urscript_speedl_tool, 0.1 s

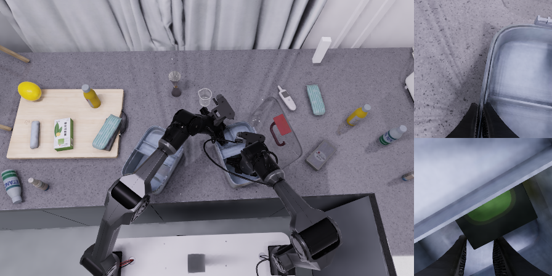R 166 974 287, 1 100 8, 98 1 -20, 22. L 91 924 422, 52 80 29, 49 0 -87, 5. Camera 1013, 3 92 38, 100 -4 0

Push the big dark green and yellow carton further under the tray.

speedl(in_tool([-0.002, 0.002, 0.003, -0.03, -0.01, 0.02]), a=5) # right
rq_move(198) # right
speedl(in_tool([0.000, 0.000, 0.000, 0.00, 0.00, 0.00]), a=5) # left
rq_move(255) # left
